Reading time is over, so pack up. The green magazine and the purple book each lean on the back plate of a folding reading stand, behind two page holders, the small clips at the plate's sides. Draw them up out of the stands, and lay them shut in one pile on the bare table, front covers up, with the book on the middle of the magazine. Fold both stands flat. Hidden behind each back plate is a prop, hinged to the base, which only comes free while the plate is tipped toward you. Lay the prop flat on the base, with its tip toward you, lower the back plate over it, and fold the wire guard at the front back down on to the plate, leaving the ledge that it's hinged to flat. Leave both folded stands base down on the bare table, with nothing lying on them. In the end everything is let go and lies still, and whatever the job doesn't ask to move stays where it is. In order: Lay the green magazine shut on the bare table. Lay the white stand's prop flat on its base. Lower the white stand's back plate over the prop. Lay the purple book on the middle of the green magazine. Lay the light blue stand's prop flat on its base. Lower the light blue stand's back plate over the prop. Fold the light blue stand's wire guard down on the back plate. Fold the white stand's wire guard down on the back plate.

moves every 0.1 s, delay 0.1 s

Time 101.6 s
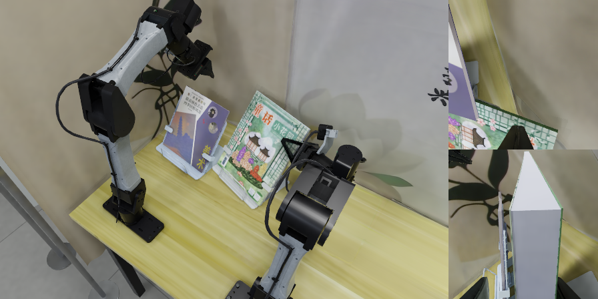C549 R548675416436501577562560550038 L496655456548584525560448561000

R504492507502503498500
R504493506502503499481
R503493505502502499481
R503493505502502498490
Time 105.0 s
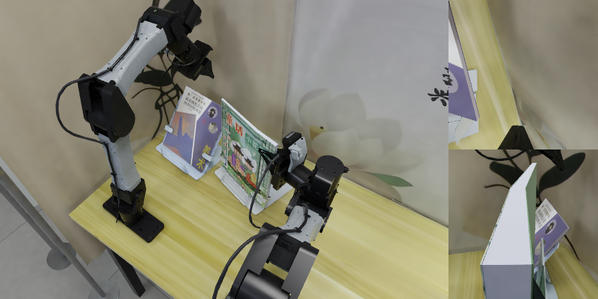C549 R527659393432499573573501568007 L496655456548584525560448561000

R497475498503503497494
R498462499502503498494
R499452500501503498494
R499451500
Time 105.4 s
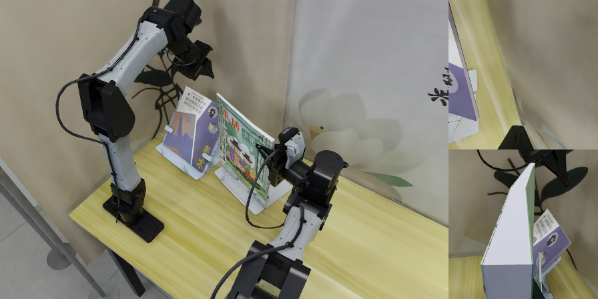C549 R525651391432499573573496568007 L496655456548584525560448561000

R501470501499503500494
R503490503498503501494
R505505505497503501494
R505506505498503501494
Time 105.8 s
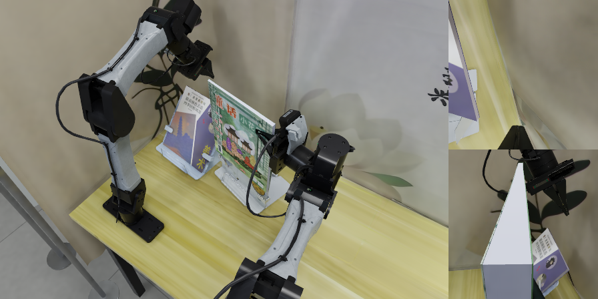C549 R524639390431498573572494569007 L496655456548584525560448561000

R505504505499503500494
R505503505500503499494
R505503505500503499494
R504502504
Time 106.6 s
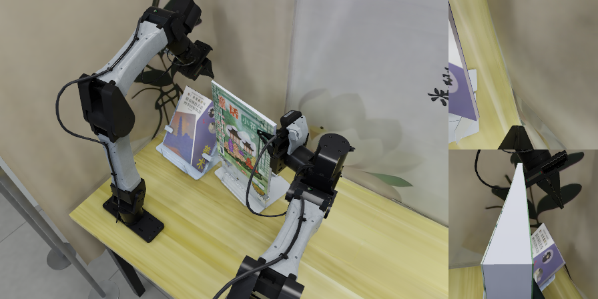C549 R525641392433500574574496567007 L496655456548584525560448561000

hold
R497500494493500505494
R494502489487501509494
R492504484481501513494
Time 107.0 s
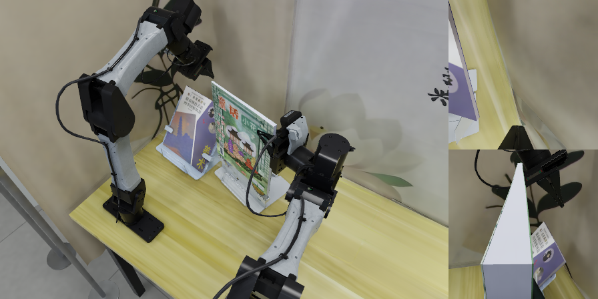C549 R524642391433501575575501567007 L496655456548584525560448561000

R491504481478501515494
R491506481476501517494
R491509481474501518494
R492510482475501517494 L511504491500501501500
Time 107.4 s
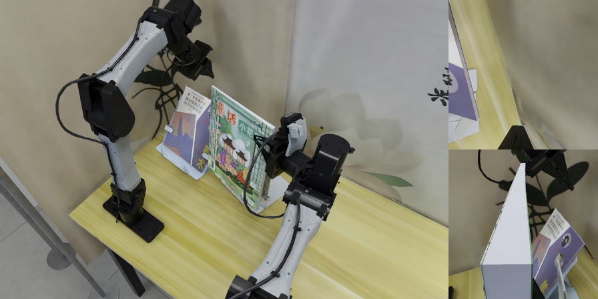C549 R522642387434507575574522563007 L496655456548584525560448561000

R493509484477501515494 L523509482500501503500
R493509485480501514494 L532512476500501504500
R494507488485500511494 L525509484501499503500
R494508487485500511494 L522509489502496504500
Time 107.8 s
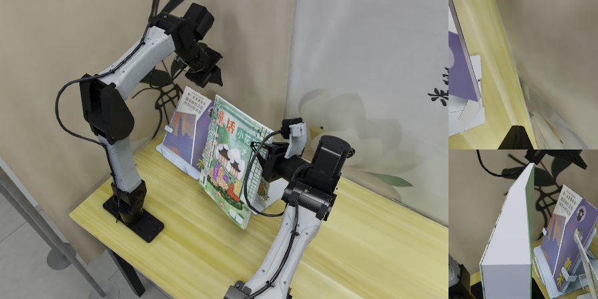C549 R521644384435513574572540557007 L503658448547586521564450558000

R494507487485500511494 L523510488502495505500
R493507486485500512494 L528512484502496506500
R493505488488499510494 L523511487501497504500
R493507488487499511494 L522514490501496505500
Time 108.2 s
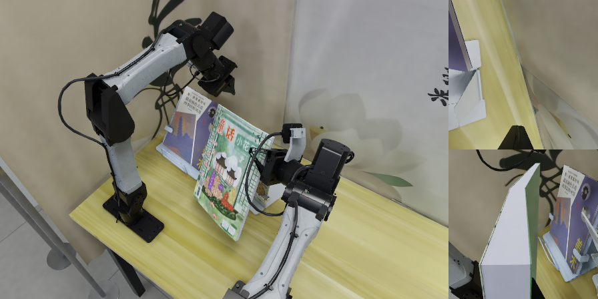C549 R520647382435518573570552549007 L512660441544587522566452557000

R493509488486499512494 L524519491500495507500
R493512487485499513494 L531522486500495508500
R494510489488499511494 L527519489500497507500
R493513489487499512494 L527515491501496505500
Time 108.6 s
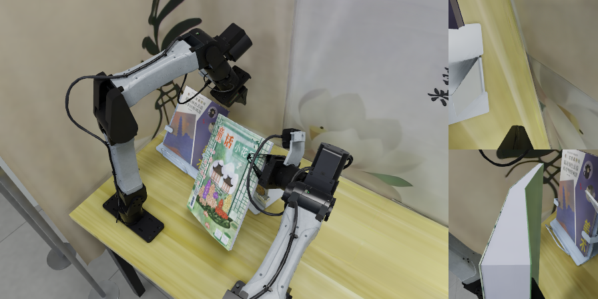C549 R520651379434522572566563541007 L521665433539590521570457557000

R493517490486499513494 L528510491502496504500
R492522489484499514494 L533512487503496505500
R493520490486499513494 L528512489502497505500
R493524490484499514494 L525520490500496507500
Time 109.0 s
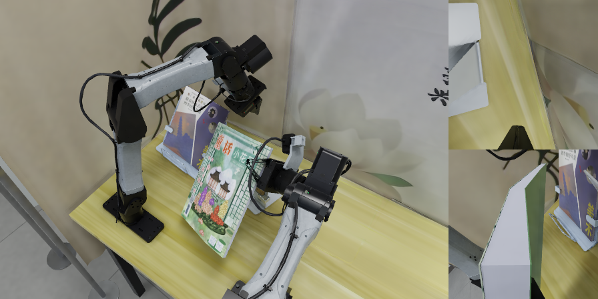C549 R519654378433525570562570535007 L529667428537590522570458557000

R492528491484499514494 L522524491499496509500
R492533490482500516494 L524530487499496511500
R493526491485500514494 L517526489499497510500
R493525491485499514494 L507533492497498511500
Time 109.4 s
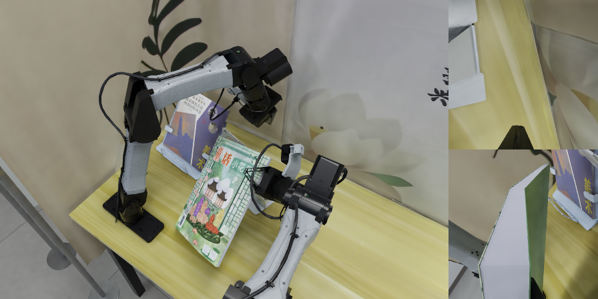C549 R518662377432528568557578525007 L537673423532592521572462558000

R492525492485499514494 L498538498495497513500
R491533491483499516494 L495547500493497515500
R491526490485499514494 L495544500493498514500
R492524491486499514494 L493548498492498515500
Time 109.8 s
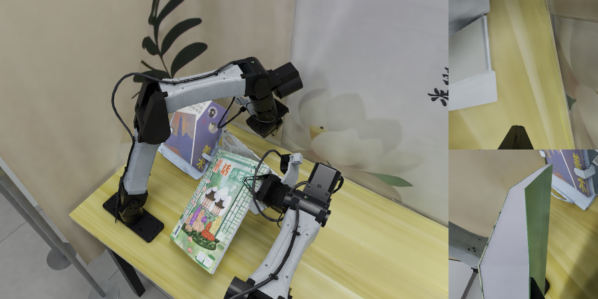C549 R518670376431531565551585514007 L540681421525595518574470560000

R491524491486499515494 L490550497490499516500
R490531490483499517494 L488557497489499517500
R490524490486499515494 L488550497490499516500
R491526491485500516494 L488550498490499515500
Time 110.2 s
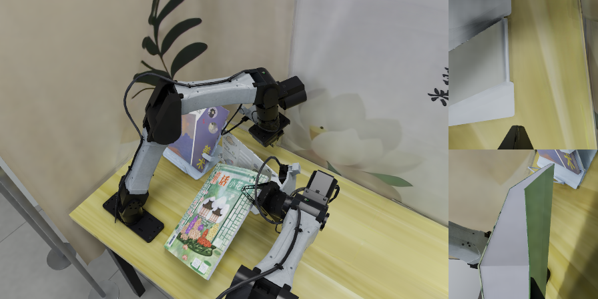C549 R517678375429534562545589502007 L539693420515598511577482562000

R490532490484500517494 L490549498491499514500
R490530490484500517494 L491543499492499512500
R490533490486500516494 L490542498493500511500
R491533492490500515494 L491538498494500509500
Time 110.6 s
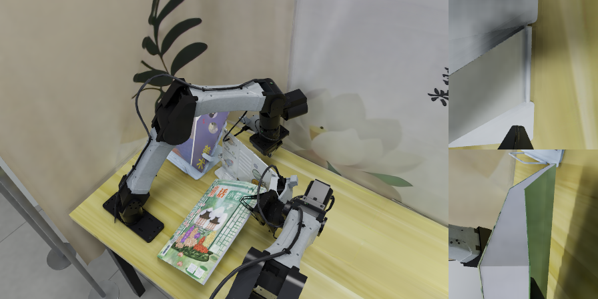C549 R517689373427536558537592488007 L539704419506600504577492563000

R491532492491499514494 L491533499495500508500
R492534492495499514494 L490533498496500507500
R493529494499499512494 L487532497497500507500
R493522494502499510494 L487529496497500506500
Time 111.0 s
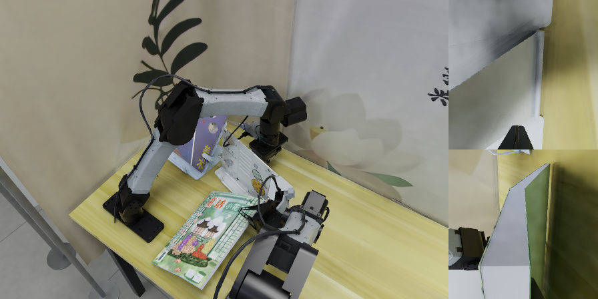C549 R516702372425537555530593479007 L538710419504600502577496563000

R494516496504499509494 L489527497498500505500
R494511496504499510494 L492524497498500504500
R493509494503499510494 L492521497499500504500
R492507494503499509494 L491519497498500504500
